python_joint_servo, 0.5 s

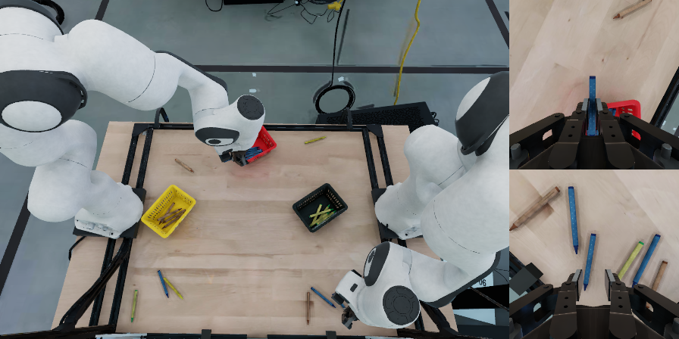R joints 39 9 12 -163 -15 171 64, -291 -272 56, 1 1 -100, 74 -67 1, 28. L joints 3 7 20 -146 13 143 118, 174 83 116, 12 19 -97, 88 43 19, 8. Camera -312 4 1016, 44 1 -90, 1 -100 -1
right.servo_j([0.674, 0.151, 0.208, -2.847, -0.259, 2.981, 1.124])
right.gripper.move(0.028)
left.servo_j([0.057, 0.119, 0.347, -2.542, 0.231, 2.496, 2.054])
left.gripper.move(0.008)

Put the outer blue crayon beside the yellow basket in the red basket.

right.servo_j([0.772, 0.283, 0.089, -2.795, -0.339, 3.069, 1.199])
left.servo_j([0.139, 0.356, 0.359, -2.273, 0.158, 2.441, 2.100])
left.gripper.move(0.000)
